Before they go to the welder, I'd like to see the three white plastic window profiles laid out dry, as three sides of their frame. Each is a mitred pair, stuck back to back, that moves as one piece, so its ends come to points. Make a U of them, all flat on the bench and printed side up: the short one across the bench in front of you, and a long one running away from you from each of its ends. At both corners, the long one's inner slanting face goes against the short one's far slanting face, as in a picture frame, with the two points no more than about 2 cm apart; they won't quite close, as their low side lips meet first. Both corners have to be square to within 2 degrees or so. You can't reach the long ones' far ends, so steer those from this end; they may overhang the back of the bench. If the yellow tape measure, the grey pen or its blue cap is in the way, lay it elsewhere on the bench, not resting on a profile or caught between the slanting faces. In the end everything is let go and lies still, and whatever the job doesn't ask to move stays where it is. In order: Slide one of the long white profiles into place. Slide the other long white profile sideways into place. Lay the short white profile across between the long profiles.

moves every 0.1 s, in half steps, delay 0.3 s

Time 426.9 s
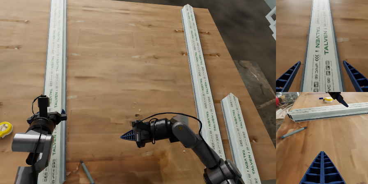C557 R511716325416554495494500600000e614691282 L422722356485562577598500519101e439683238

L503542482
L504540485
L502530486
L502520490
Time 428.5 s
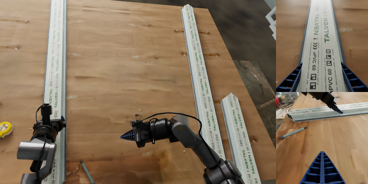C557 R510716325416554495494500600000e613691282 L423732352485562577598500519078e440688234

L502472500
L500456500
L506450511
L512448524504498501490
L530456541506496501490
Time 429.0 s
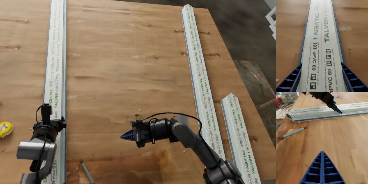C557 R510716325416554495494500600000e613691282 L424731351485564576598500519078e440687234

L540464553508494501490
R500502500 L550468558508494501490
R498504500 L555468563508494501490
R494506497 L556470566508494501490
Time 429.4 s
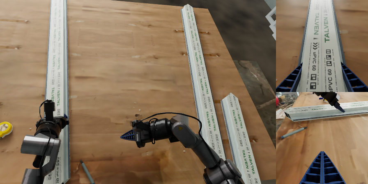C557 R510716325416554495494500600000e613691282 L428728354483565574598500522078e442687238

R491508494 L558470566506494501490
R487512494 L558468566506494501490
R485516494 L558468566508494503490
R481520491 L559470564508494503490
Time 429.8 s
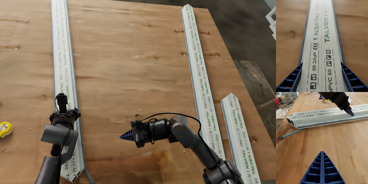C557 R510717325416554495494500600000e613691282 L440728364480565573596500527078e449690249

R479520491 L557468562506494501490
R481520489 L548468554506494501490
R483518491 L541468549508496501490
R487514494 L527474537508498503490
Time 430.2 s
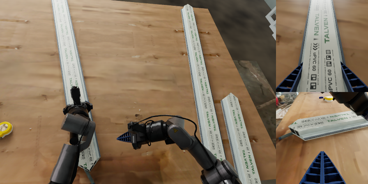C557 R506720324416554495494500600000e611692281 L452728374476565572595500532078e460690260

R489512494 L518474529506498503490
R492508497 L508478524506500501490e500478514
R496506497 L503480519508500501490e493480507
L498478514506500503490
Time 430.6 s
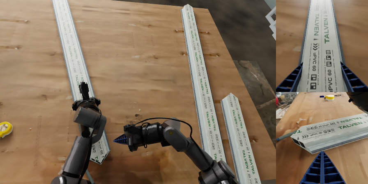C557 R503723322416554495494500600000e608693281 L459728380473565571594500535078e468688267

L500472514506500503490
L498472514506500503490
L498474512506500501490
L498474512506500501490
